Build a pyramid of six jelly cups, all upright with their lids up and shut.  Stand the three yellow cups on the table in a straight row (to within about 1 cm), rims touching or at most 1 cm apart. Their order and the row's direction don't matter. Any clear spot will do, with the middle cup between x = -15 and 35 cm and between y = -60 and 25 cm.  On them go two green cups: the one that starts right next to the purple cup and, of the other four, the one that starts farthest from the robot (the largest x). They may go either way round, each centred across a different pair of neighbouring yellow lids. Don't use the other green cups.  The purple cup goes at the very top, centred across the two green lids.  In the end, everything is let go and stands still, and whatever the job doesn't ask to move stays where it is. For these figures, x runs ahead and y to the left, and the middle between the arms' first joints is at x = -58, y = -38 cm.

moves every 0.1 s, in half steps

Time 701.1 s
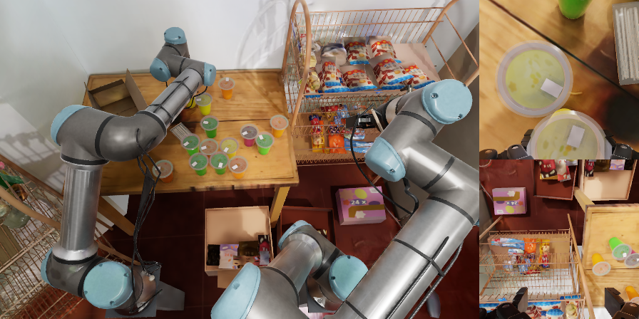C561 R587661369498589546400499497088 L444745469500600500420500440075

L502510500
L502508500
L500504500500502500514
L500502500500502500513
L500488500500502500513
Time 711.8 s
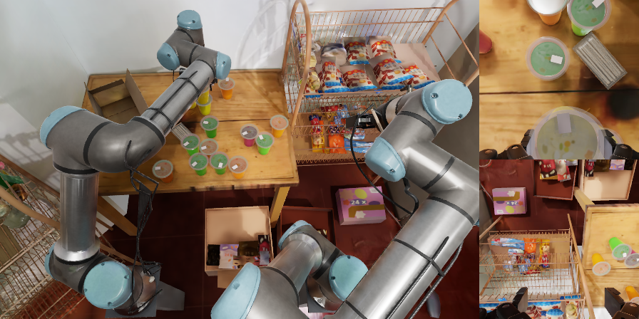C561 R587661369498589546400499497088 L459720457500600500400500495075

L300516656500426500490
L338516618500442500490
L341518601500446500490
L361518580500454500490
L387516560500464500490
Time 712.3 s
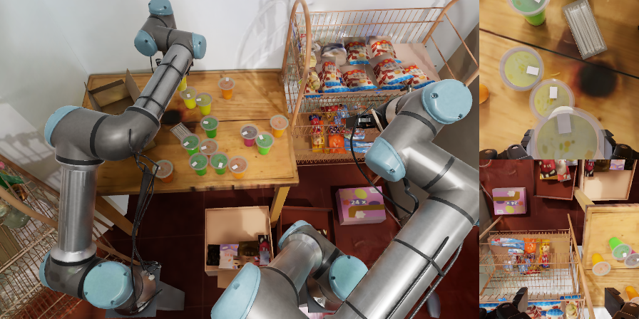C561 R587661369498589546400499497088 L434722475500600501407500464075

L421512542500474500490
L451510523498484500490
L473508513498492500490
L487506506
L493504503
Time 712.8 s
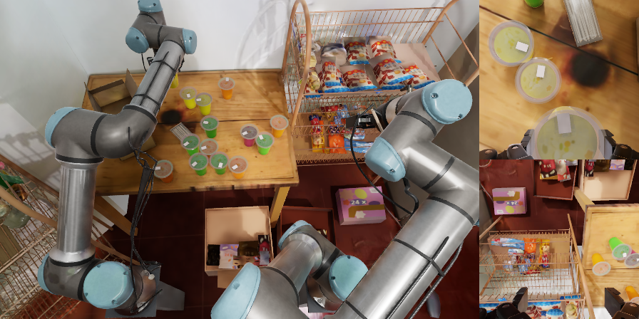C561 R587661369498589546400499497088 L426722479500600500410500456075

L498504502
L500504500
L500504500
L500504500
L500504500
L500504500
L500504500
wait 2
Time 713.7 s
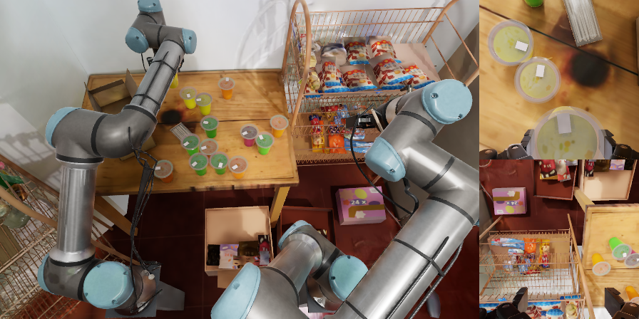C561 R587661369498589546400499497088 L426723479500600500410500456075

L500514500
L500524500
L500536500
L500544498
L500548498
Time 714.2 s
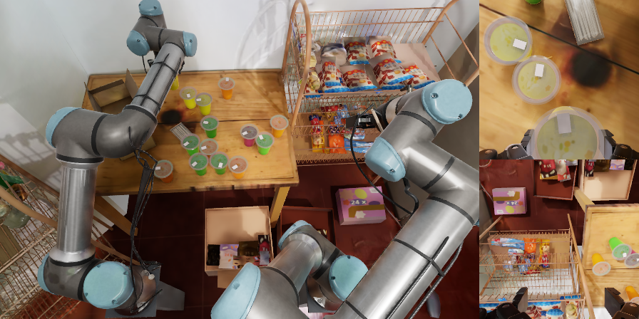C561 R587661369498589546400499497088 L426726479500600500410500456075

L500550498
L500550498
L500550498
L500542498
L500542498
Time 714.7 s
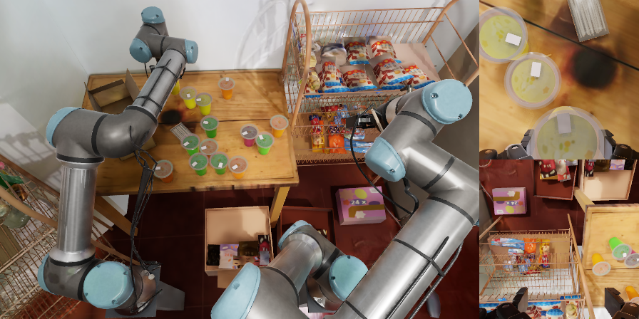C561 R587661369498589546400499497088 L426733479500600500410500456075

L500544498
L500546498
L500548498
L500548498
L500544498
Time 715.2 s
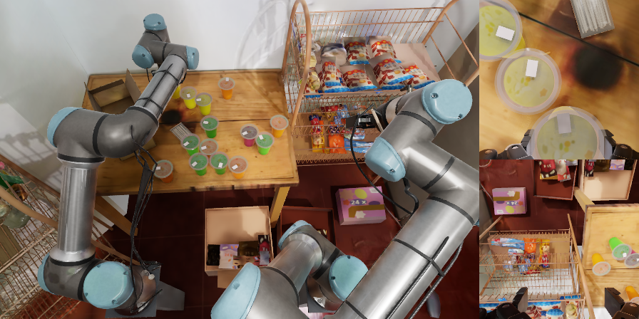C561 R587661369498589546400499497088 L426740479500600500410500456075

L500542498
L500538498
L500530498
L500524500
L500518500
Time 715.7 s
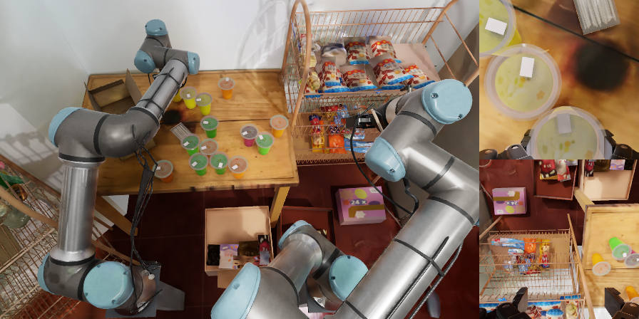C561 R587661369498589546400499497088 L426745479500600500410500456075

L500514500
L500510500
L500506498500500500514
L500502498500500500512
L500490498500500500512
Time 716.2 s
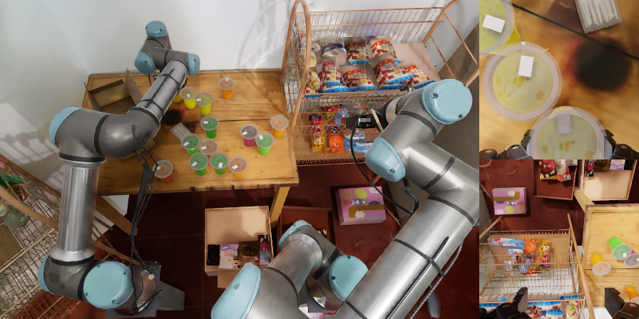C561 R587661369498589546400499497088 L426746479500600500410500456075

L500478498500500500512
L500466498500500500512
L500454500
L502446502
L502454500
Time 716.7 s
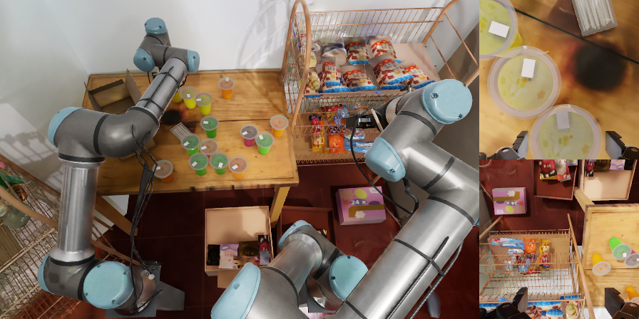C561 R587661369498589546400499497088 L426743479500600500410500456087

L500466500
L500476500
L500484500
L500490500
L500492500
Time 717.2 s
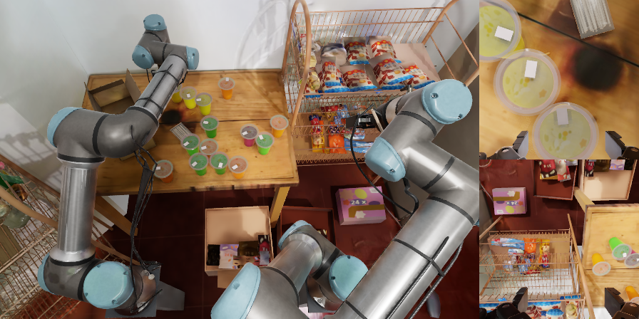C561 R587661369498589546400499497088 L426740479500600500410500456087

L500492500
L500492500
L500494500
L500494500
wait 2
L509498494
L537496478
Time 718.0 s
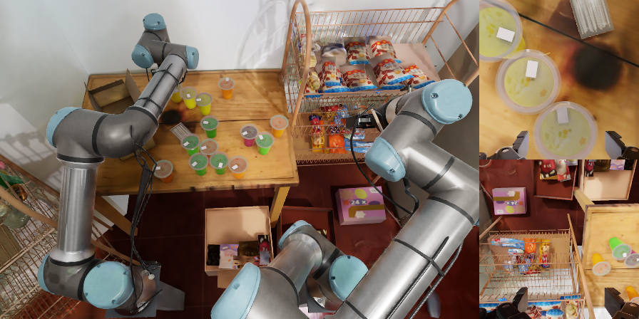C561 R587661369498589546400499497088 L426739479500600500410500456087

L572494452
L615492420
L648492385
L668492350
L675496323
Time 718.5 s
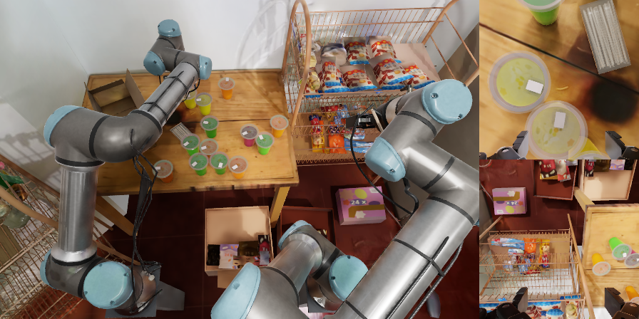C561 R587661369498589546400499497088 L443737466500600500410500456087

L669500302
L625502342
L609504339
L589508348
L578508356
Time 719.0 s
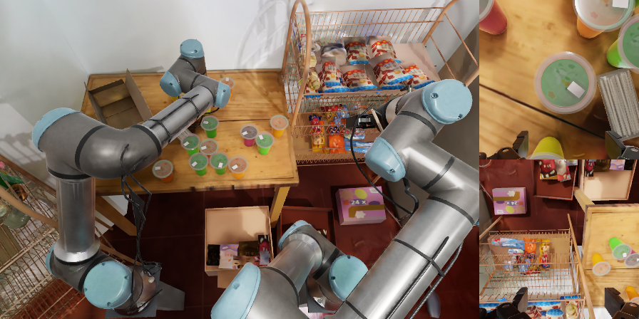C561 R587661369498589546400499497088 L463737441500600500410500456087

L559508381
L538508418
L521506451
L511504474
L506502487
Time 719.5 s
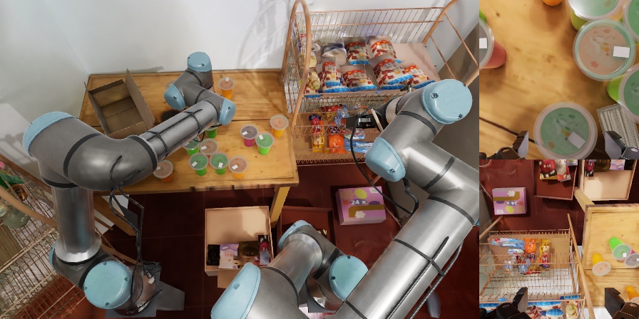C561 R587661369498589546400499497088 L469738429500600500410500456087

L503502494
L503502496
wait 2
L500510500
L500520502
L500532502
L500542502
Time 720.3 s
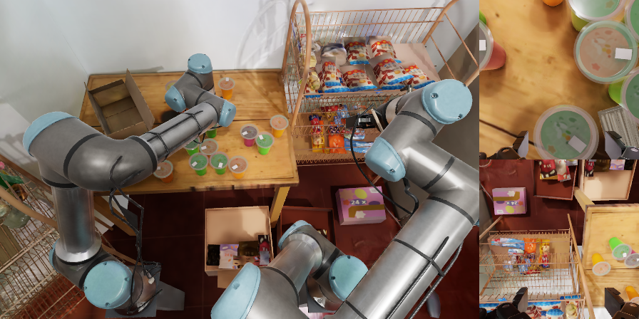C561 R587661369498589546400499497088 L469739428500600500410500456087

L500548500
L500544500
L500536500
L498530500
L498522500
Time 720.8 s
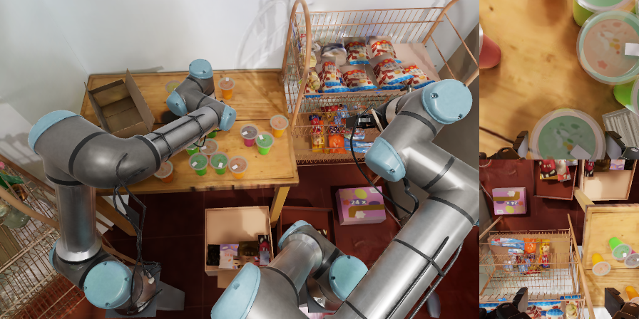C561 R587661369498589546400499497088 L469745428500600500410500456087

L498516500
L498510500500500502460
L500506500500500502460
L500504500500500502460
hold
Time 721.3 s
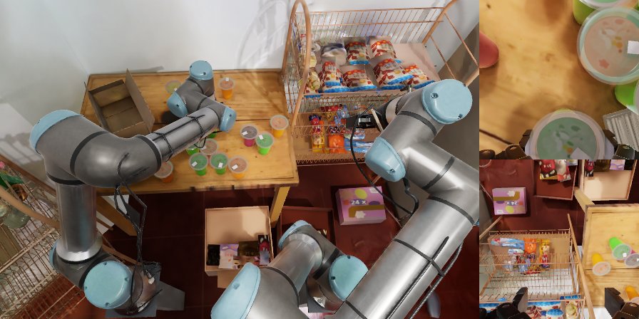C561 R587661369498589546400499497088 L469746428500600500410500456076

L500490500500500500460
L500478500500500500460
L500466500500500500460
L500454500500500500460
L502446502
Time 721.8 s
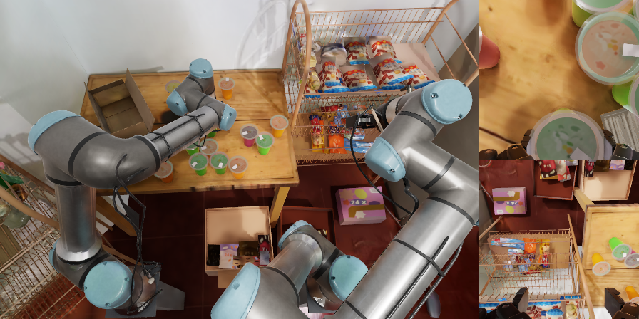C561 R587661369498589546400499497088 L469743428499600500410499456075

L502446502
L502444502
L500444502
L500454500
L500454500
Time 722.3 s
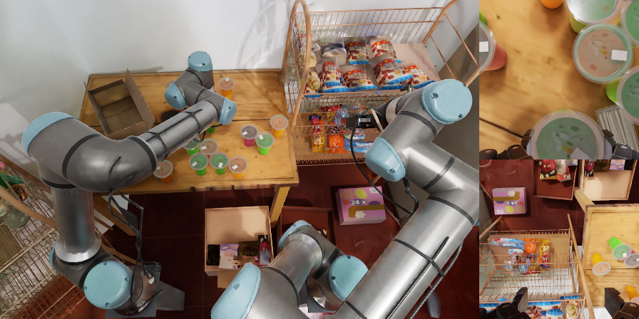C561 R587661369498589546400499497088 L469736428499600500410499456075

L500452500
L502450502
L502446502
L502446502
L502446502
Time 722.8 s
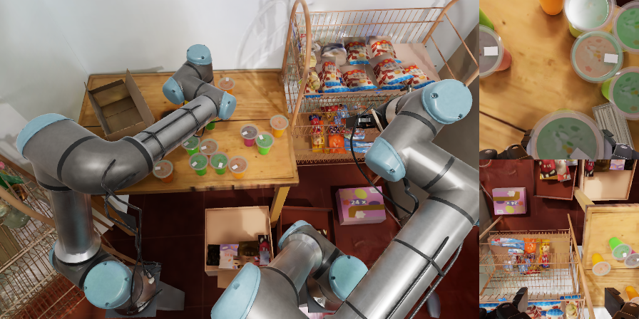C561 R587661369498589546400499497088 L469729428499600500410499456075

L500446500
L500452500
L500464500
L500474500
L502484502
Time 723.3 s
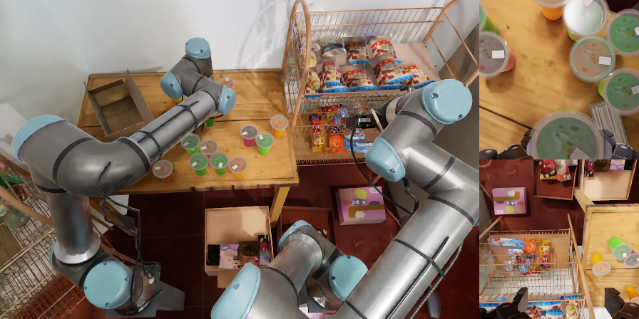C561 R587661369498589546400499497088 L469724428499600500410499456075

L502490502
L502492502
L502496502
L500498500
L497496518
L482492562
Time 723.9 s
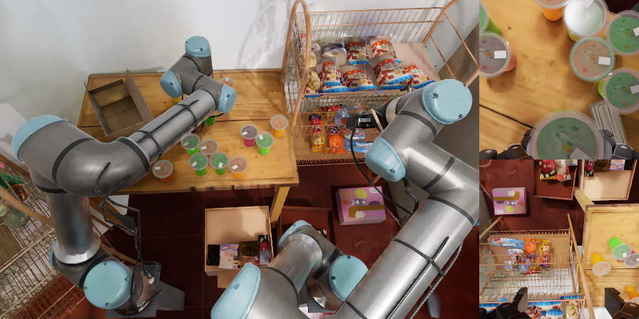C561 R587661369498589546400499497088 L469722429499600500410499456075

L461488621
L433490673
L409492705
L395498702
L404502665
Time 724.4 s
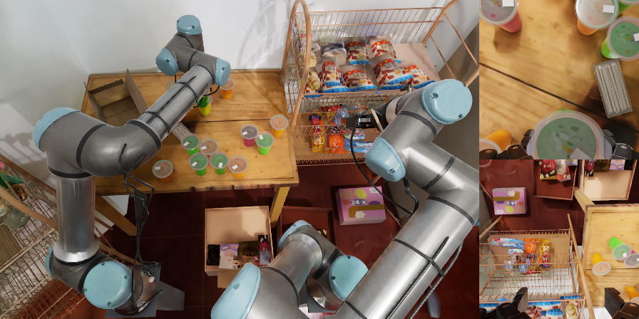C561 R587661369498589546400499497088 L460720453499600500410500456075

L428506613
L453506567
L473506534
L487506516
L495504507
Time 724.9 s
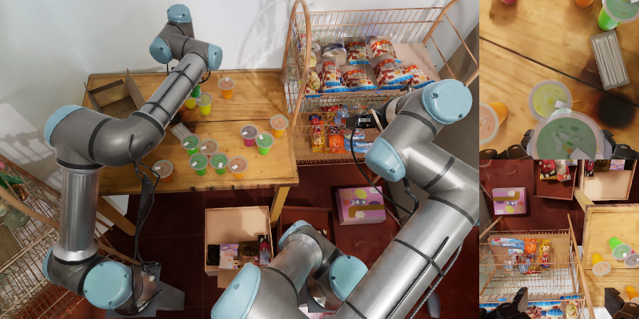C561 R587661369498589546400499497088 L452721464499600500410500456075

hold
L502502498
L503502496
L505502495
L505502495
L505502495
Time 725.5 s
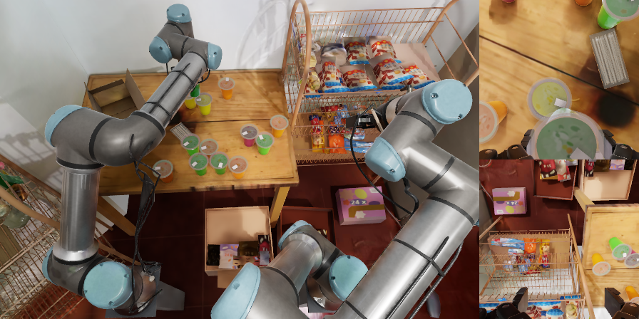C561 R587661369498589546400499497088 L452721465499600500410499456075

L505502495
L503500496
L503500496
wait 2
L502500498
L502504498
L502512498
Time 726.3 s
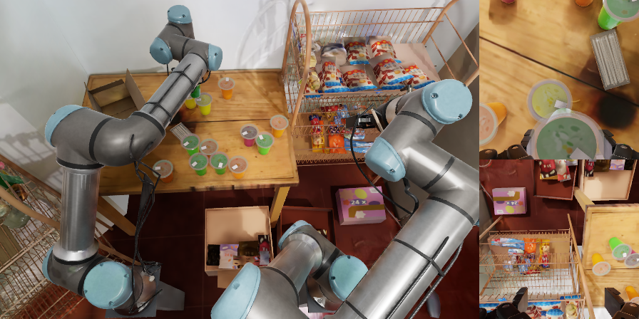C561 R587661369498589546400499497088 L452722464499600500410499456075

L502520498
L500520498
L500520500
L500514500
L500510500
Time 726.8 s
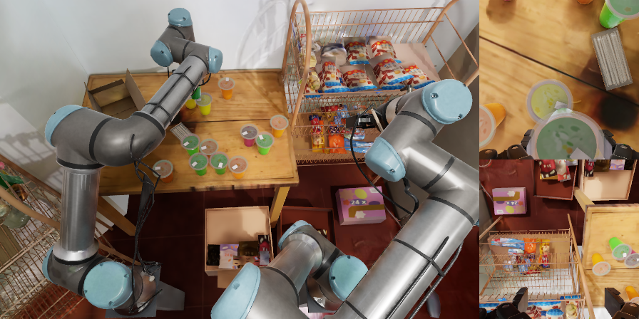C561 R587661369498589546400499497088 L452724464499600500410500456075

L500508500500500500514
L500506500500500500512
L500492498500500500512
L500478498500500500512
L500466498500500500512
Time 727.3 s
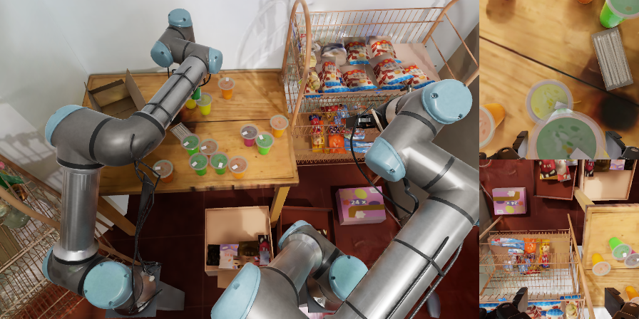C561 R587661369498589546400499497088 L452724464499600500410499456087

L500454500
L500448500
L500446500
L500448500
L500450500
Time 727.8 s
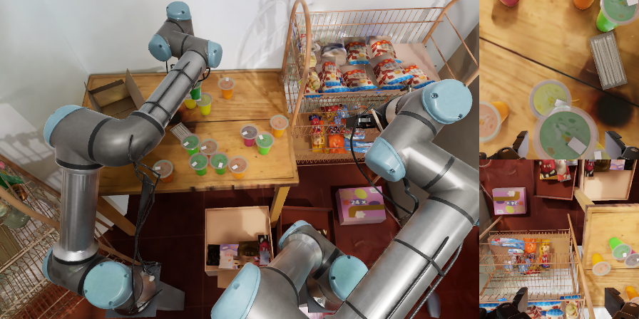C561 R587661369498589546400499497088 L452718464499600500410499456087

L500450500
L500462500
L500472500
L500482500
L500488500
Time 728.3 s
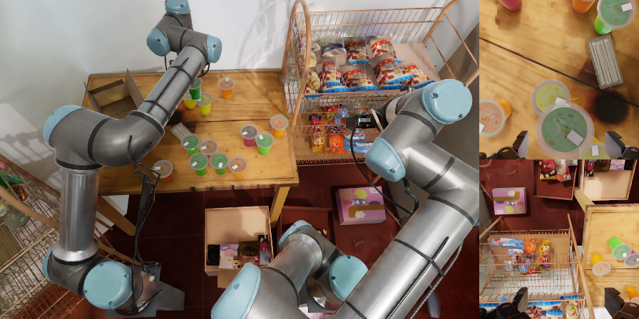C561 R587661369498589546400499497088 L452713464499600500410499456087

L500492500
L500494500
L500496500
hold
hold
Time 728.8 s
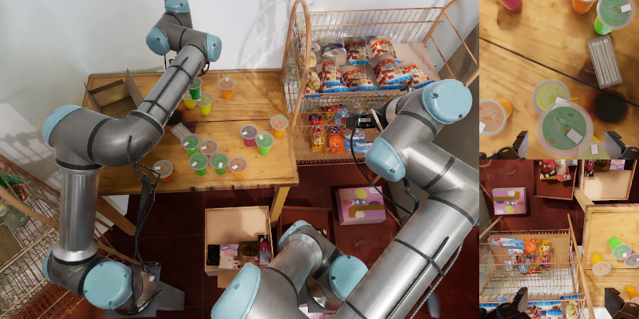C561 R587661369498589546400499497088 L452712464499600500410500456087

L526508491
L592528464
L684556418
L777588358
L740578372
L678560397
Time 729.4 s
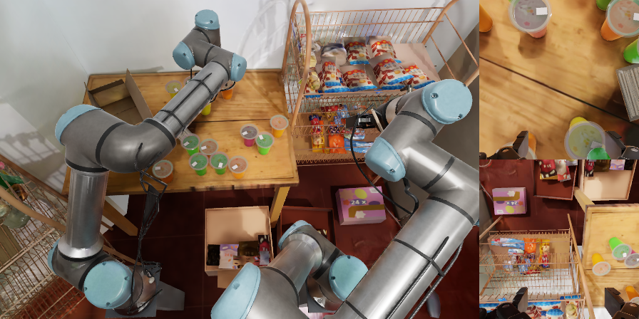C561 R587661369498589546400499497088 L479720452500600500410500456087

L701572358
L736588306
L701576328
L649558367
L647564342
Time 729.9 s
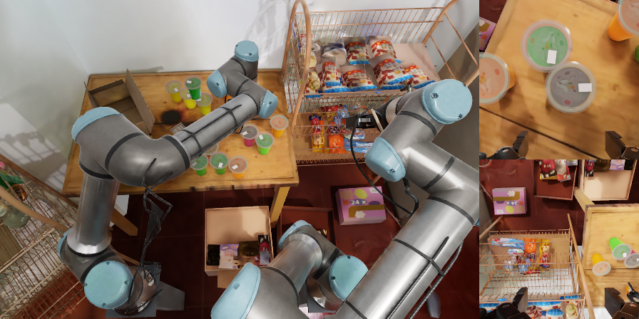C561 R587661369498589546400499497088 L508730429500600500410500456087

L644566329
L628562335
L595548373
L556532417
L529518455
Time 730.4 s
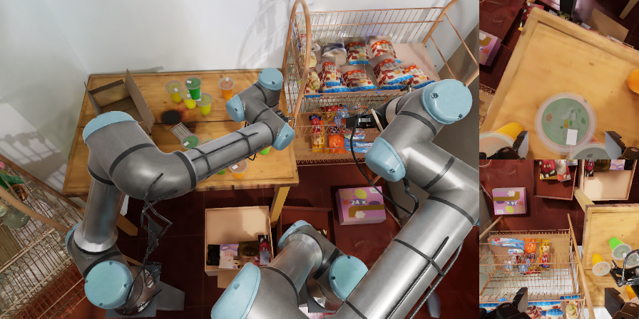C561 R587661369498589546400499497088 L524737409500600500410500456087

L512510478
L506506489
L503506494
L501504496
L500504498
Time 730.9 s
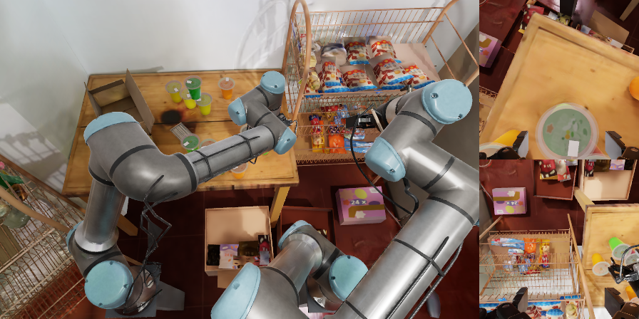C561 R587661369498589546400499497088 L526738407500600500410500456087

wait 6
L498512500
L496520497
L496532497
L498542498
L498546498
L500540500
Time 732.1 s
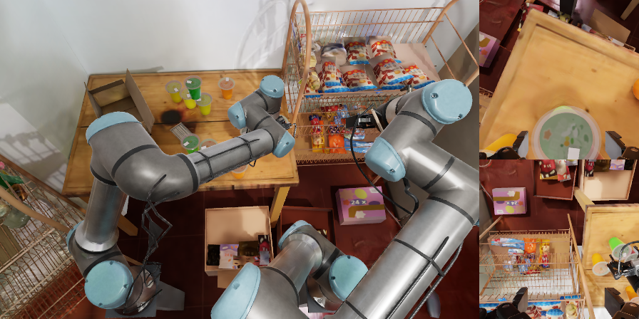C561 R587661369498589546400499497088 L525742407500600501410500456087

L500534500
L500528500
L500520500
L500514500
L500508500500500500460
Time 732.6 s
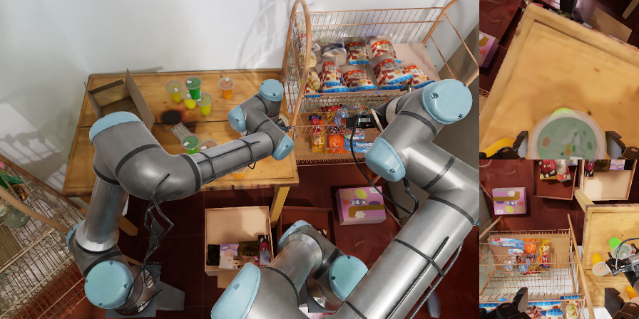C561 R587661369498589546400499497088 L525746407500600501410500456087

L500504500500500500460
L500502500500500500460
hold
L500488500500500500460
L500476500500500500460
